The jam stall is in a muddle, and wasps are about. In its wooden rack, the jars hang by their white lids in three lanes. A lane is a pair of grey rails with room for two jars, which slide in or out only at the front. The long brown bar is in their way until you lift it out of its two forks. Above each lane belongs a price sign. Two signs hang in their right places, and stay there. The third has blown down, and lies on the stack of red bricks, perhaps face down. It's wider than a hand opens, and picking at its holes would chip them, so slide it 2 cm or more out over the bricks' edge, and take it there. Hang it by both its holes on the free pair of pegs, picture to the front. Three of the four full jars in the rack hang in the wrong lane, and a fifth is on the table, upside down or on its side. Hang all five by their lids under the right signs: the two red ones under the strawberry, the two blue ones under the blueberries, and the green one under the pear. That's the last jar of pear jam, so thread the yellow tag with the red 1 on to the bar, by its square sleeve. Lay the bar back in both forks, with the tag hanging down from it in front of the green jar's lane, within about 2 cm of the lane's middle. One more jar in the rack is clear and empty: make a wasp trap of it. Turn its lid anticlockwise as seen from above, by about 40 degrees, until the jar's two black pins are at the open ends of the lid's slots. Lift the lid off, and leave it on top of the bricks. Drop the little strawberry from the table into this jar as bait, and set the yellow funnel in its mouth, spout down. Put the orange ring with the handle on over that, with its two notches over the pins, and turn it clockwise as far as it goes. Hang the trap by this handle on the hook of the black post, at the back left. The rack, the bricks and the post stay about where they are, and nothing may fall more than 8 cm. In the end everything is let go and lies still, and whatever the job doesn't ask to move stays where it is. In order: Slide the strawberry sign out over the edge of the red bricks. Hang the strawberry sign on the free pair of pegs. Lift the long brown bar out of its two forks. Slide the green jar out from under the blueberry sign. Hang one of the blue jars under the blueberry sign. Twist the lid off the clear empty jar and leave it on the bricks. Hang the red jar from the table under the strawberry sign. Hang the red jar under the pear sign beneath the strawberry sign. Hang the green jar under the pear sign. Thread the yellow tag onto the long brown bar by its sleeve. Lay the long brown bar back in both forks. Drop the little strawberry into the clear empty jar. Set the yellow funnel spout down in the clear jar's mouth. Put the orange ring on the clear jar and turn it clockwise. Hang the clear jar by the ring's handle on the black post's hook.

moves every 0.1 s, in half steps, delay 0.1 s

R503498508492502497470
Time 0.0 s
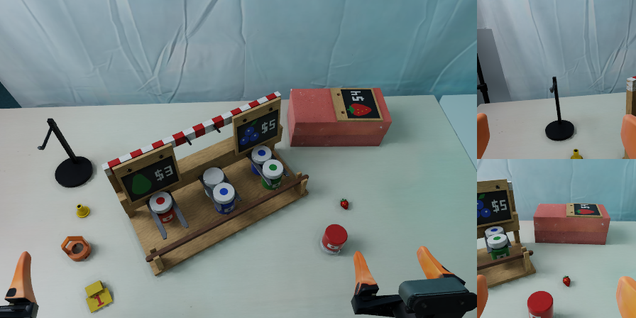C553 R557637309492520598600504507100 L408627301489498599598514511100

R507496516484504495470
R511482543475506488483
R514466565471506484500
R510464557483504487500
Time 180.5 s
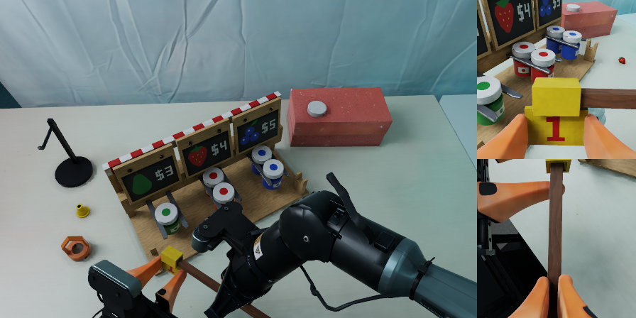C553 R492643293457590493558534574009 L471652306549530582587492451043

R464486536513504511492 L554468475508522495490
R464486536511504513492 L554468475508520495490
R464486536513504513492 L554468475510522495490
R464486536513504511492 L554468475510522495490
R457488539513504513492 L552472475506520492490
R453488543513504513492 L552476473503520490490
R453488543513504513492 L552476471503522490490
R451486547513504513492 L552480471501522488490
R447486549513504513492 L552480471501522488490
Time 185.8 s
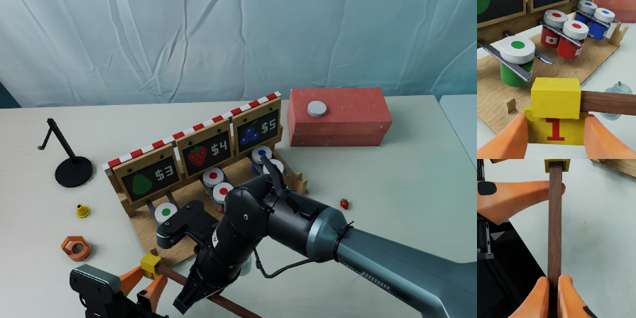C553 R482649296466593483555534576009 L461660306541540582591481464044

R418468589526520530491 L572468473509530491490
R416468591528520532492 L576466473508530493490
R416466589528522532492 L578466471508530493490
R420466589528522532492 L580464471510532493490
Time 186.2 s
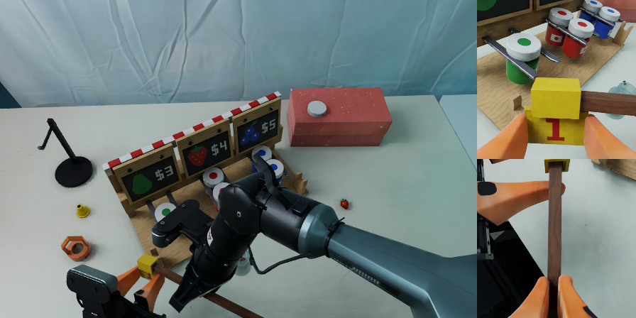C553 R481649296467593482554534577009 L460661306540541582592480465044

R422464589528522532492 L582462471510532493490
R422464587528522532491 L584460471511532491490
R424462587528522532492 L584460471513534491490
R424462587528522532491 L584460471513534491490
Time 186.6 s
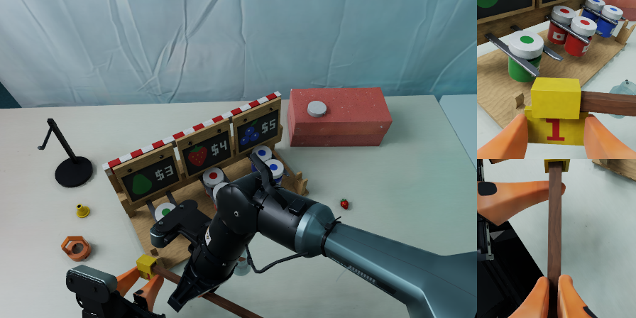C553 R480650296467593481554534577009 L459661306539542582592480466044

R424462587528524532492 L584460471513534491490
R424462587528524532491 L584460471513534491490
R424462587528524532491 L584460471512534493490
R431466582526520530491 L578462475513532491490
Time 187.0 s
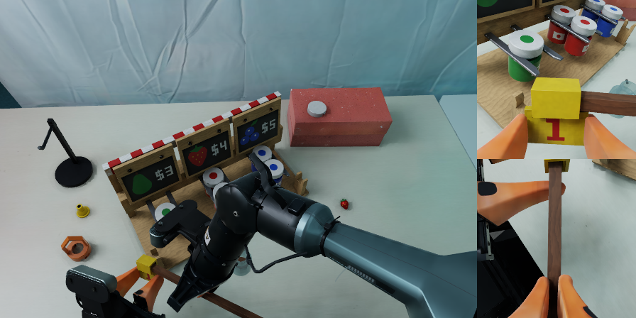C553 R480650296468593481554534576009 L459661306540542582592480466044

R437468574524518528492 L572464477513532491490
R442470568522516525491 L566468478511532491490
R446474561521514523491 L559470480511530491490
R452476555519512521491 L553472483511528491490
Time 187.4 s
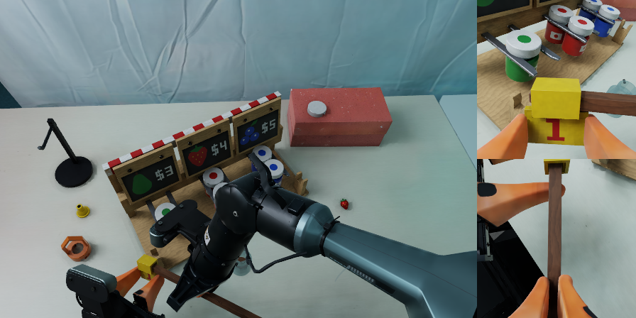C553 R479650297467593482555535576009 L461661306543541581590479462044

R467482542515506515491 L533482488508522493490
R491486517510496505491 L498504498500508496490
R502492506506492498491 L480514503
R506494500504490496491 L474518504
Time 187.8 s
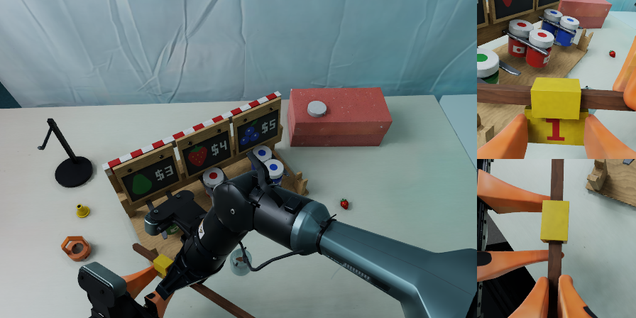C553 R475649300461591487558535573009 L468657305555534576584477450044

R510496497502488496491 L474518502496498502490
R510496497504486496491 L478516501
R510498497504486496491 L478516501
R510500495502486496491 L478514503496496500490
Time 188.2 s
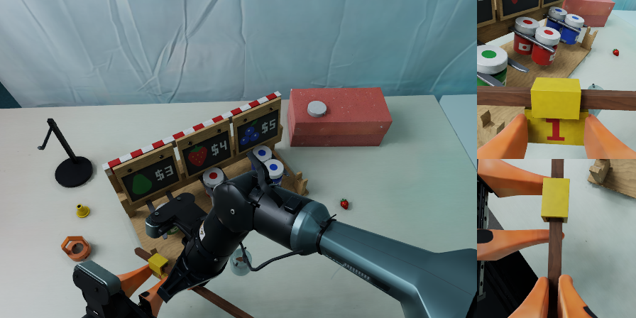C553 R476649299463592485558536573009 L465658305555534576584477450044

R512500493502486494491 L478514505
R510500495504486496491 L482510503
R508500499504488496491 L486506501
R508498501506488498491 L488504499
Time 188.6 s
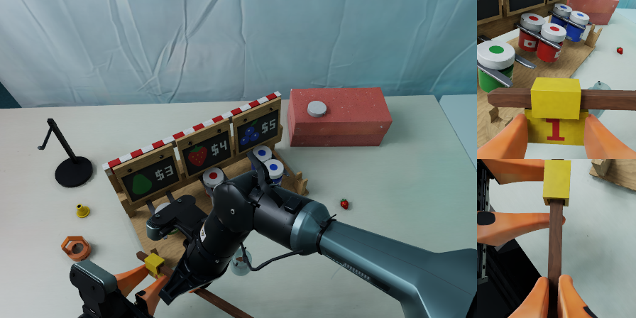C553 R477649298464592483558536573009 L464659306555535576584476451044

R508498501506488498491 L488504499
R508498501506488498491 L488504499
R506500500506488498491 L490504499
R506498500504490498491 L492504501
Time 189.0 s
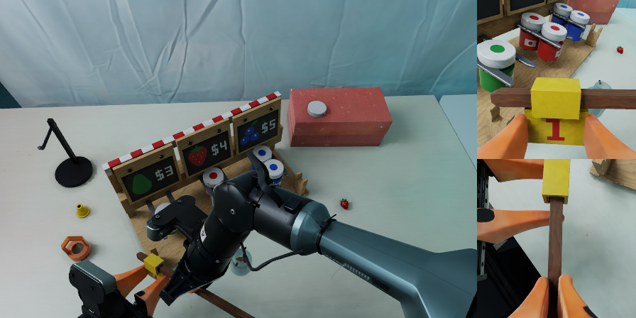C553 R478649298465592483557536574009 L463660306555535576584476451044

R504498502504492498491 L494502502
L496502502
hold
hold
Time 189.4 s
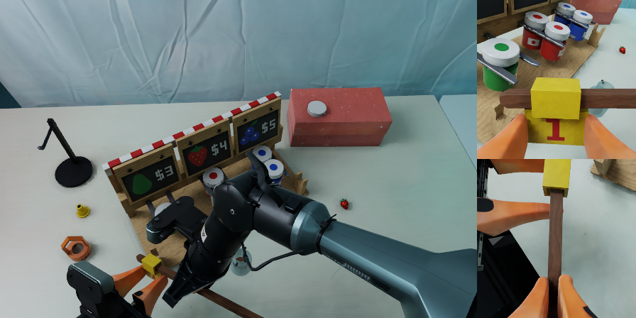C553 R478649298466592483554534577009 L462660306554535577584476452044

hold
hold
R500498502502502504491 L502498502502498504490
R500498504502502506491 L502496504502496506490
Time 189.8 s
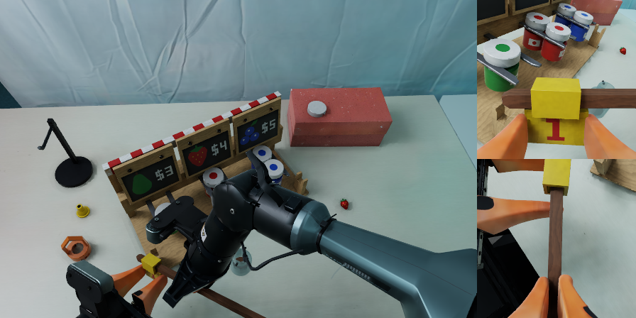C553 R478649298466593483554534577009 L462660306554535577584476452044

R497498508504500506491 L504492504501494508490
R495500512503500508491 L506490506501492508490
R491500513503502510491 L507490508501492508490
R491500515505504510491 L509488509502494506490
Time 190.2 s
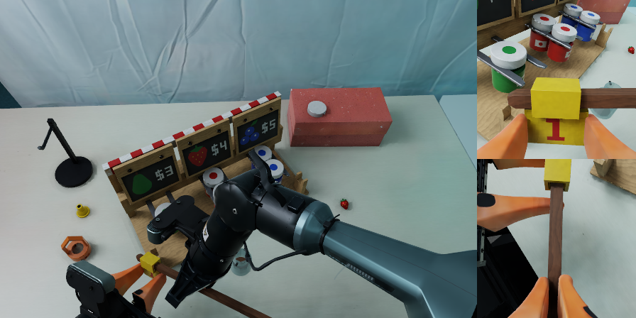C553 R479649298465592484552533578009 L461660307549537579587480455044

R489500515505504510491 L512488507504498506490
R489500515505504510491 L512486505504500506490
R489498517503504512491 L514486505504502506490
R489498517503504512491 L514486505502502506490
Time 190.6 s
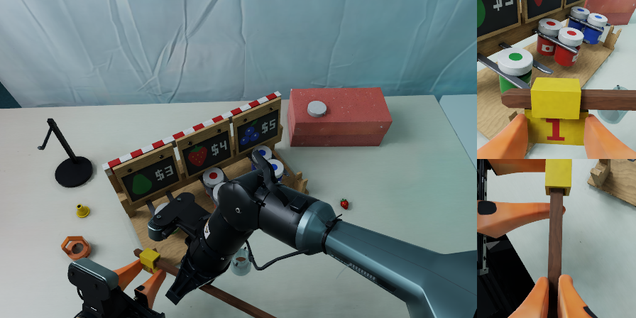C553 R478649300462591486551533579009 L461658308545537581589485457044

R489498517503504510491 L514488505502502504490
R489498517503504510491 L512488507502502504490
R489498517505504510491 L512488507504502506490
R489498517505502512491 L512488507504502506490
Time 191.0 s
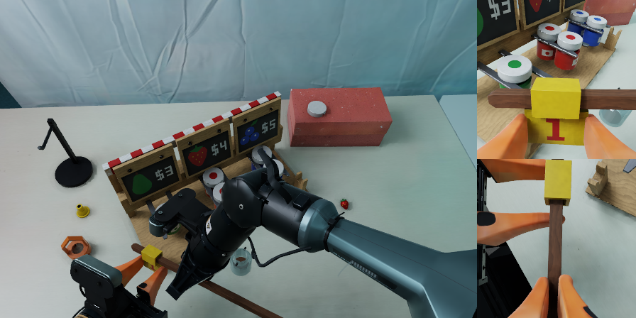C553 R477648302459590488550534580009 L462657309544537582589489456044

R487496517505502512491 L512488507502502506490
R487496517505504512491 L510488507502500504490
R487496517503504512491 L512488507502500506490
R487494517503504512491 L512488505502502506490
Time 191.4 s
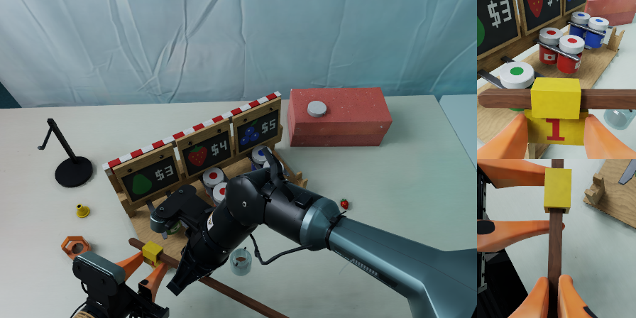C553 R476648304455589490548534581009 L462656311543536583590494456044

R487494517505504512491 L512486505502502506490
R487494517505504510491 L512488505502502504490
R487494517505504510491 L512488505502502504490
R487494517505504512491 L512488505502502504490
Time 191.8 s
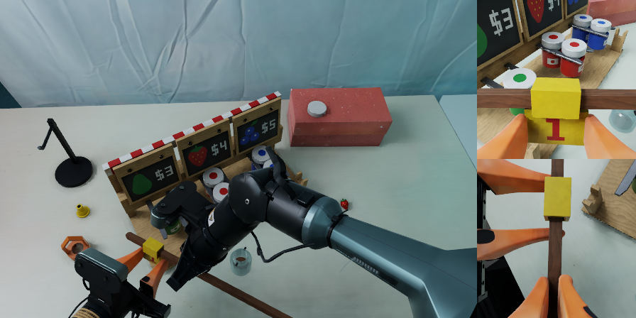C553 R475648305452587491547534581009 L462654312541536584590498457044

R487492519505504512491 L512488505502502506490
R487492519505502512491 L514488507502502506490
R489494515503502510491 L512490503
R491496509501504508491 L512494501
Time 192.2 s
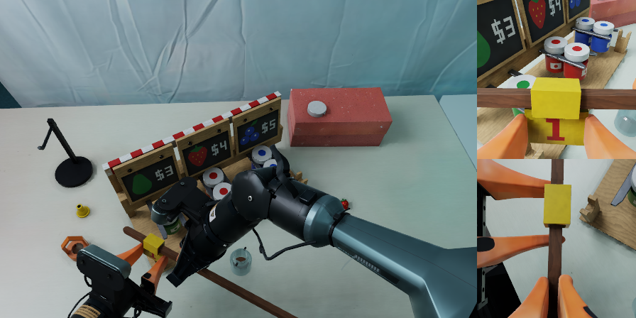C553 R474647307449586493546534582009 L462653313539535585590503457044

R492498507502504506491 L512496499
R492498505502504504491 L512498497
R492498505 L512498497
R494498506 L512498497
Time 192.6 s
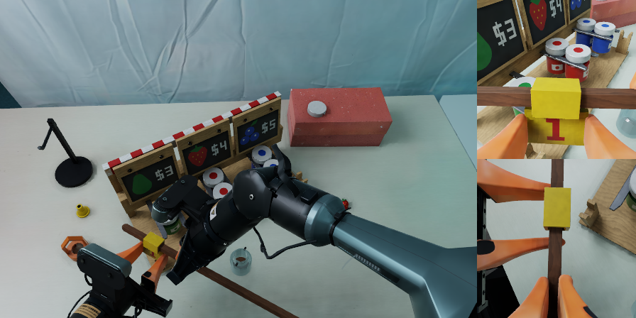C553 R473647308447585494546534582009 L462653313539535585590503457044

R496500504 L510498497
L506500498
hold
hold
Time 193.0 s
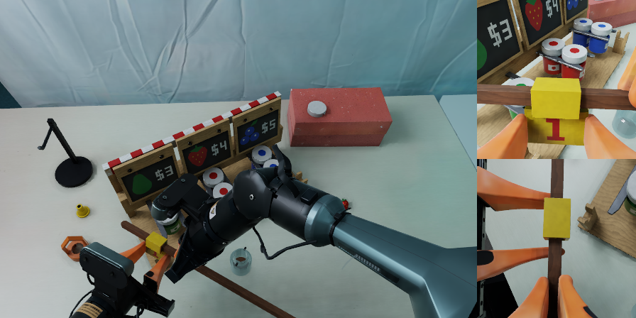C553 R473646308446584495546535582009 L463652313540536584590503456044

hold
L500500498500500500522
L500500500500500500522
L500500500500500500519
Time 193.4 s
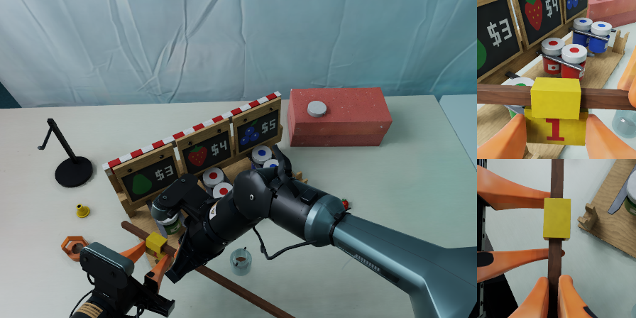C553 R473646308446584495546535582009 L463652313540536584590503456054

hold
hold
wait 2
L491492485
L484486471
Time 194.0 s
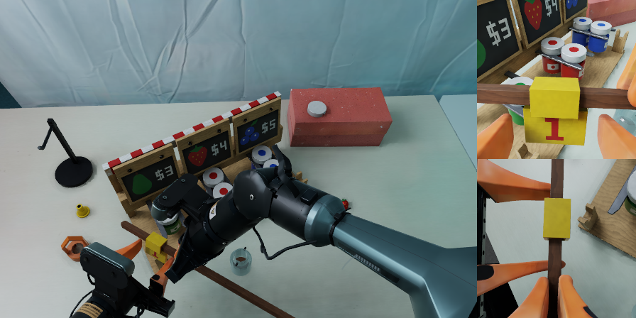C553 R473646308446584495546535582009 L464652313540536584590502456065

L462470468504494494500
L442462472507490490500
L443468484508488493500
R502504504502494500491 L447458509513486489500
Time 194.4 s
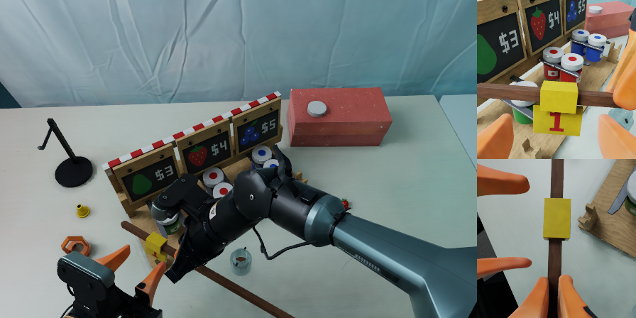C553 R473646308446584495546535582009 L459646308541532586591498458065

R504506506504490500491 L454448529517484487500
R504506504504490500491 L466456528515488489500
R507514512506480500491 L480464529513490491500
R513524519510470499491 L492466530510494493500
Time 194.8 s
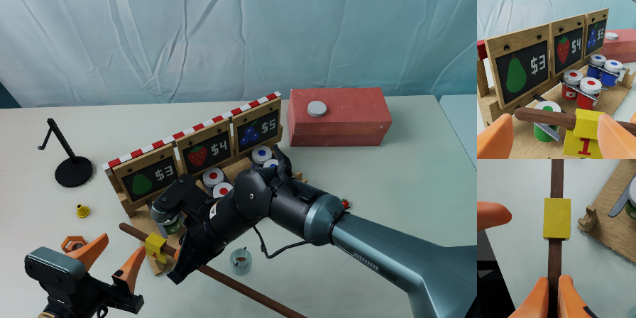C553 R473647309446584494542532585009 L453639311535523591594494465065

R517530523514460499491 L497476522506496492500
R516530525516454499491 L503488510
R514528525518452501491 L506498502
R514528525518452501491 L506502500
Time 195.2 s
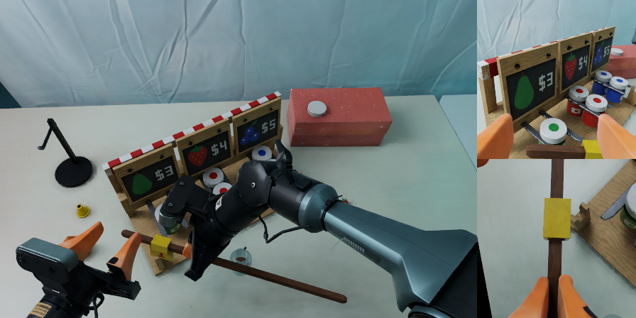C553 R475652313448585491523525594009 L451635315533518592594491468065

R514528525518452501491 L506502502
R516528525518452501491 L504502500
R516526525518452501491
R516528525518450501491
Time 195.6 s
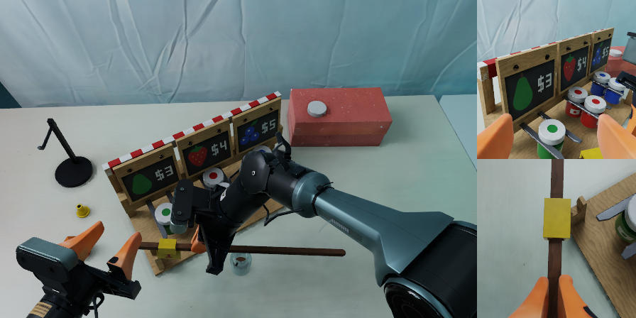C553 R478658317451586486497514599009 L451635315534518592594491467065

R516528525518450499491
R518530525518450499491
R520530525518450499491
R522532525518450499491
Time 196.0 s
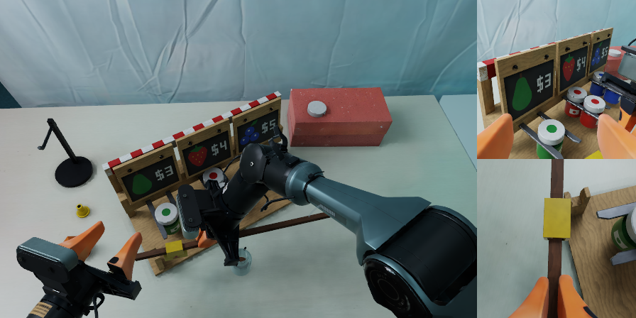C553 R480663321454587483471503596009 L452634315534518592594491467065

R512524529514462499491
R504518530508472499491
R498512530504482498491
R501506520502490498491
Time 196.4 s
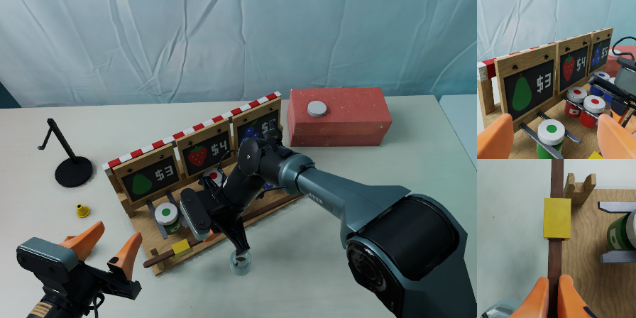C553 R481667326457588481453496588009 L452634315534518592594491467065

R499504516500494498491
R499502514
R497502514
R499502514
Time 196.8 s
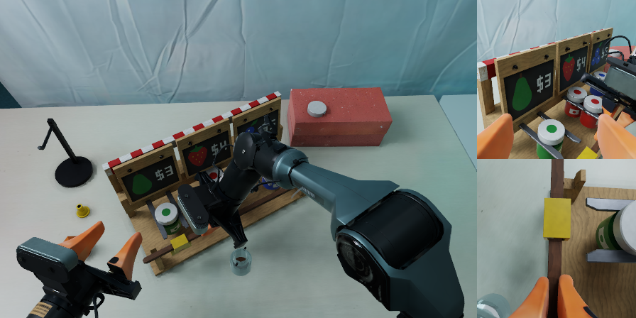C553 R479668329458589482450494587009 L452634315534518592594491467065

R499502514
R499502512
R501500508
R506500502
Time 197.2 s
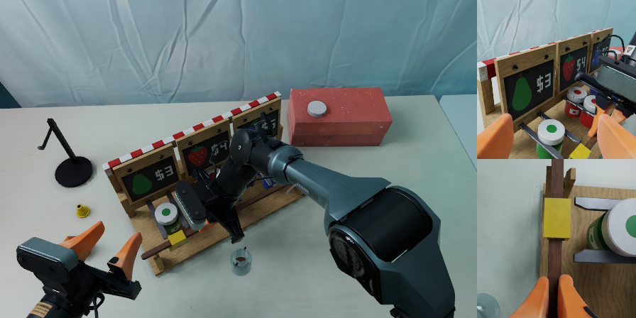C553 R478668331458589482449494586009 L452634315534518592594491467065

R508500501
R508500501
R508500499
R506500498
R506500500
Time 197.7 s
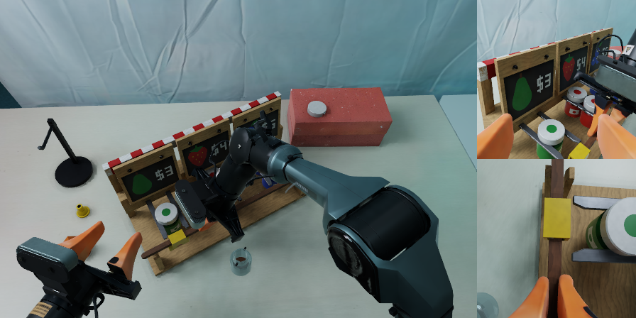C553 R478668331458589481449494586009 L452634315534518592594491467065

hold
hold
hold
hold
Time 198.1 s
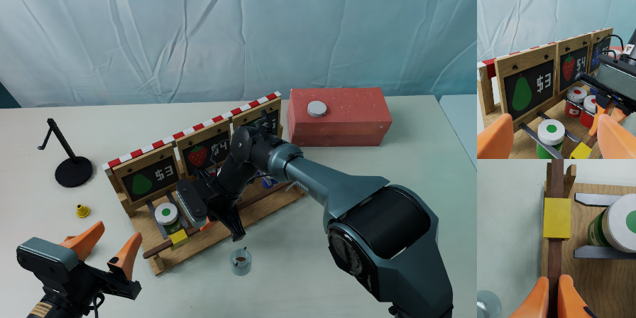C553 R479668331459589480449496586009 L452635315534518592594491467065

hold
R498504504
R497508508
R498508506
R500510504
R498512504
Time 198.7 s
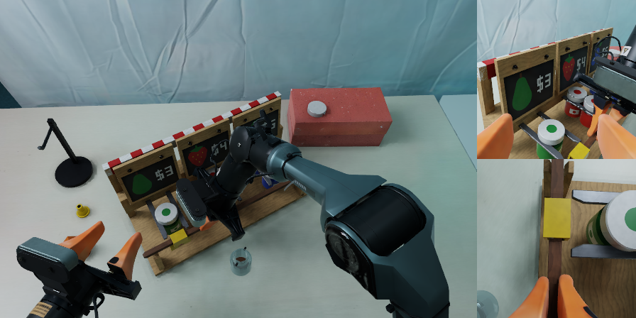C553 R479669332459589480449496586009 L452635315534518592594491467065

R498514504
R498516506
R498510506
R498506506
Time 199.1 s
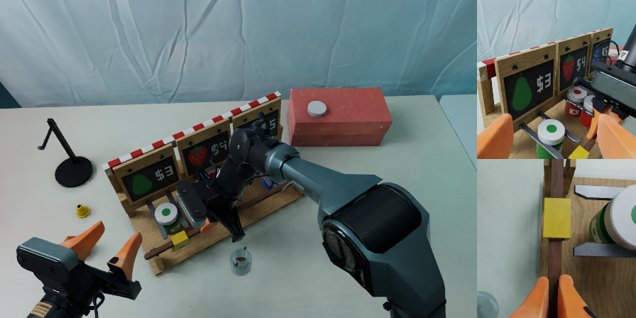C553 R479671332460589479450497586009 L452635315534518592594491467065

R498504504
R496502502
R496502502
R498502502
hold
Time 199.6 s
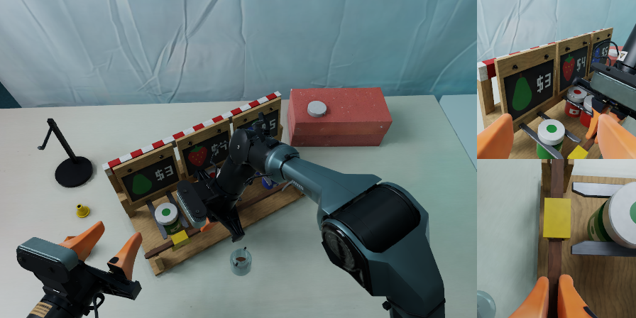C553 R479672333459589480450496586009 L452635315534518592594491467065

hold
hold
hold
hold
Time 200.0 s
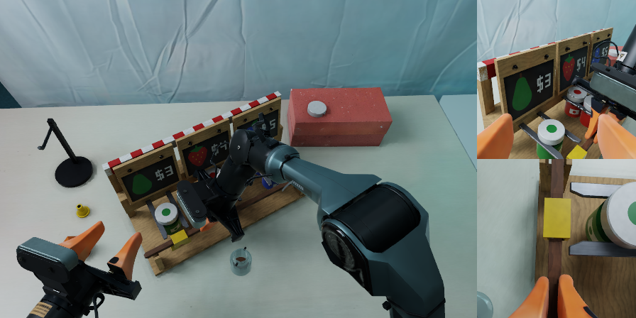C553 R478672333459589480450496586009 L452635315534518592594491467065

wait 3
R498506500
R498512502
R500512502
R498516500
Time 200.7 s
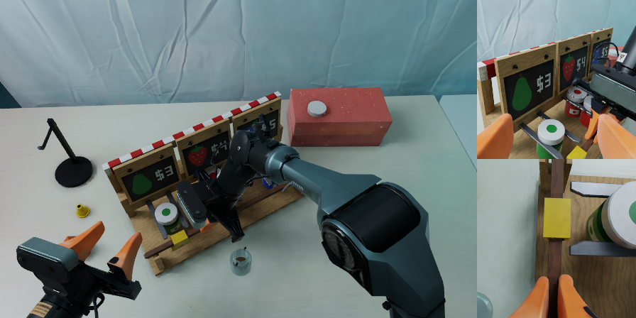C553 R478673333458589480450496586009 L452635315534518592594491467065

R500518502
R500516502
R500510500
R498506502
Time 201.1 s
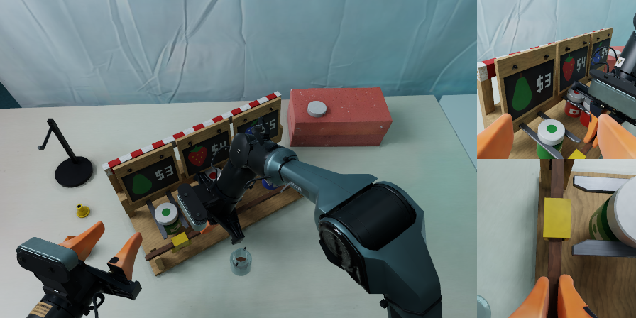C553 R478675333459589480450496586009 L452635315534518592594491467065

R498504502
hold
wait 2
R498502500502500500515
R498502500502500500515
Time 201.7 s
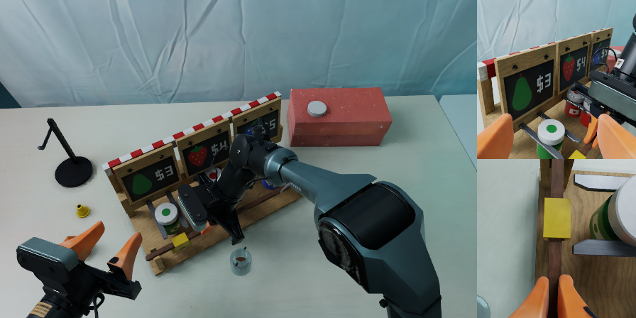C553 R478675333459589480450496586010 L452635315534518592594491467065

R500502500500500498512
R500500496
R500500494
R500498494
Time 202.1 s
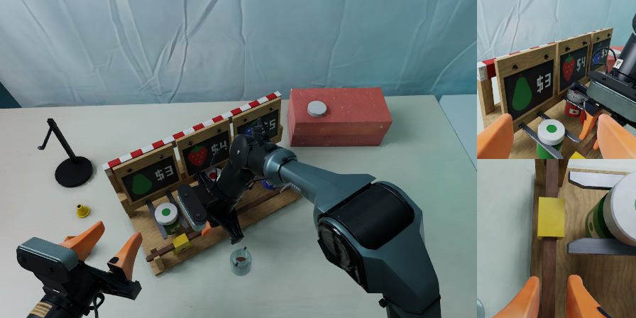C553 R478676333458589481450494586023 L452635315534518592594491467065

R502498496
R514476503
R523454510
R543426515504508496513
